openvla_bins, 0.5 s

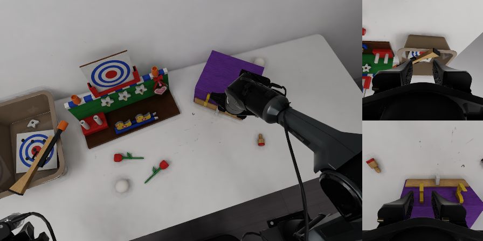R 157 -35 716, 9 15 98, -92 -36 14, 32. L -347 242 497, -32 -21 92, -88 43 -20, 32. Camera 767, 0 -39 -92

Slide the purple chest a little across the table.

128 128 128 128 128 128 82 129 127 126 130 127 128 82
